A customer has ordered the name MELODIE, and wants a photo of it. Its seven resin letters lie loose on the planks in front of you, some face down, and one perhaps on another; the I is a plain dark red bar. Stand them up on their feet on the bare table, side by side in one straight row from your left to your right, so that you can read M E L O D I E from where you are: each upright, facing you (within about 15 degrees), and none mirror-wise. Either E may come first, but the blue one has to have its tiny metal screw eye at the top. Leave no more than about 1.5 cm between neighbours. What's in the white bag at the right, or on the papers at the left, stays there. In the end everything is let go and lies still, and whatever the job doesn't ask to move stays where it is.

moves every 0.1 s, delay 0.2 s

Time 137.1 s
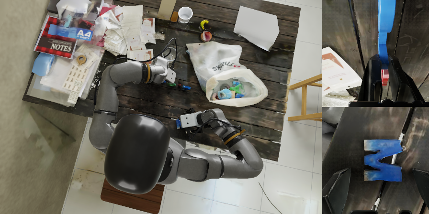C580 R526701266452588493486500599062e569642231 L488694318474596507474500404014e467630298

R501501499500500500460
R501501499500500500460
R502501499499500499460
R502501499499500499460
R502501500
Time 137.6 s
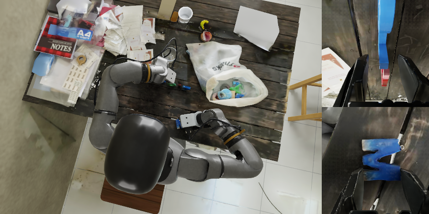C580 R526701266452588492485501599042e569642231 L488694317474596507474500404033e467629298

R502501500
R502501500
R502501500
R502501500
R502501500
R502501500
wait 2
R501490500 L500485500
R501479500 L500470500
R498473505504499500490 L501466498497498496500
R492473512509498501490 L503472494493496492500
R490476518512497500490 L506475493490495487500
R491476521514497499490 L510473493489495484500
R491477523516497499490 L510474493488494482500
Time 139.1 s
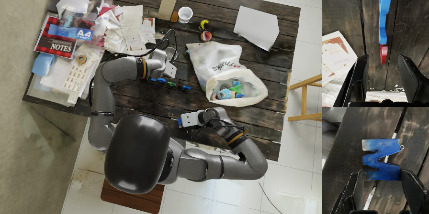C580 R527694268456590497484496599042e570638231 L488681318482598502478498402033e463622297

R492477522516497499490 L511475494488494481500
R492478523516497498490 L511477495489493481500
R492479523516497498490 L512478495489493481500
R492481523517496497490 L512481494489493481500
R492482523517496498490 L512483494488493481500
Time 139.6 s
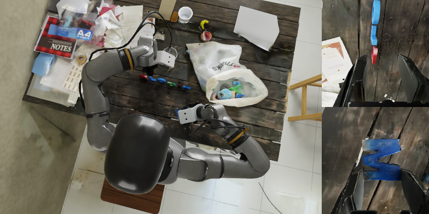C580 R525686277459590512481478596042e570636233 L491672316505599488486489402033e455619297

R492483524517496498490 L512487494488493481500
R492483524517497498490 L512488495488494480500
R492484524517497497490 L512490495489493480500e487504499
R493486523517496497490 L512491496489493480500e487505498
R493488523516496497490e498511508 L512495494488493480500
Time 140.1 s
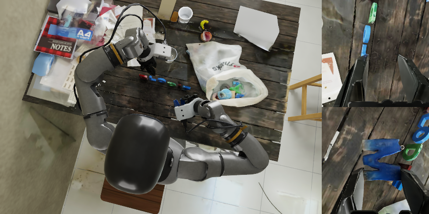C580 R522679288462587533475456586042e569637236 L495666315536590474493475404033e448621296

R493489522516496497490e497512508 L511498495488493480500
R493488524517497497490 L512499495489493480500
R496488525517498496490 L513499496490494480500
R494490525517497497490 L513501496490494480500
R495492523516497497490 L513502497490493480500
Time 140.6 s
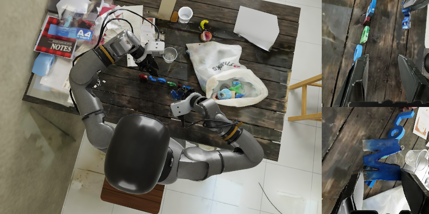C580 R520676297464579549469440574042e569641239 L498667313560572465495460408033e443626296

R496494516512497498490 L510499498493495485500
R495494514511497498490 L508500499495496488500
R495494513510497499490 L507502500496497489500
R494494514511497499490 L506505499496497490500
R496494511508498499490 L505501500497498492500
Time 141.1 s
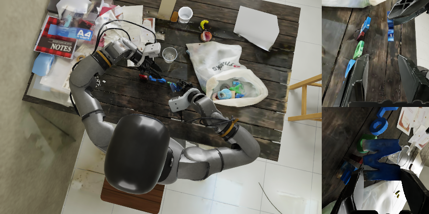C580 R518675304466572561465430562042e567643242 L501670311575555463493451413033e439633295

R495495509507498499490 L507499499498499495500
R496495507506498499490 L507499498499499496500
R496496507506498499490 L508499497499499497500
R496495507506498500490 L507499497
R495495507506498500490 L508499496
